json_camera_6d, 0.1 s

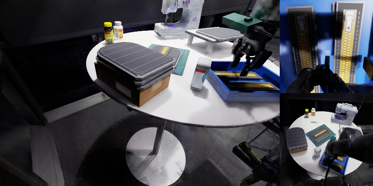R 365 -86 498, -2 77 64, 0 -64 77, 61. Camera 273, 4 -78 -63
{"arm": {"position": [0.365, -0.086, 0.498], "rotation": [-1.000, -0.013, -0.009, 0.001, -0.637, 0.771], "gripper": 0.061}}

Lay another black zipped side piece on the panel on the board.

{"arm": {"position": [0.362, -0.077, 0.508], "rotation": [-1.000, -0.021, -0.020, -0.003, -0.628, 0.779], "gripper": 0.060}}
